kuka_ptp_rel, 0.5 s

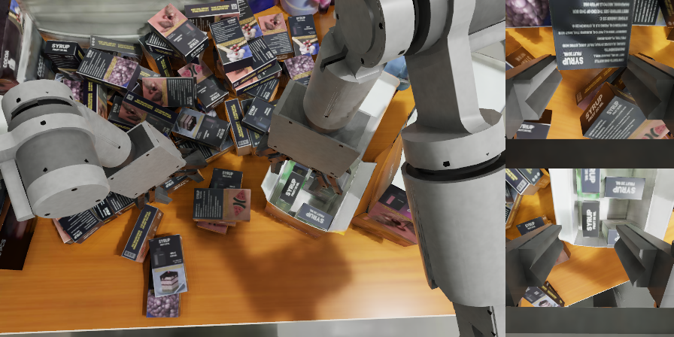R joints 154 -96 -85 -60 1 122 49, 501 -161 183, -1 0 -100, -46 -89 1, 47. L joints 18 92 -9 -47 -77 65 -96, 515 20 66, 3 -21 -98, 51 -84 20, 53. Camera 353 -82 728, 28 -3 -96, -2 -100 2

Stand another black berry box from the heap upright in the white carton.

R: PTP_REL {A1 0.49, A2 0.02, A3 0.08, A4 -0.31, A5 0.04, A6 0.77, A7 -0.05}
R: GRIP(48.9)
L: PTP_REL {A1 2.47, A2 -5.50, A3 -3.81, A4 -6.61, A5 -0.37, A6 -3.68, A7 -2.37}
L: GRIP(45.6)
